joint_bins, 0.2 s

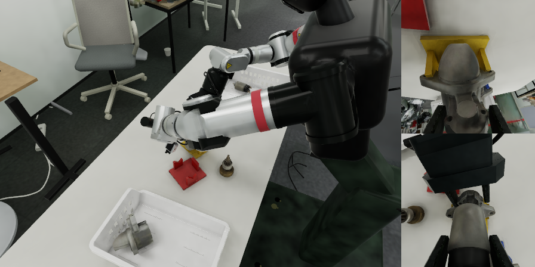R joints -53 -33 39 -93 128 -70 72, 390 -19 184, 17 43 -89, 93 -36 0, 49. L joints -80 35 -93 -44 151 46 27, 417 47 127, -4 -66 -75, 96 -24 16, 52. Camera 41 691 913, 31 -61 -73, -89 -45 0

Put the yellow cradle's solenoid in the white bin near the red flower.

129 124 126 120 126 124 130 18 128 128 128 128 128 128 128 30
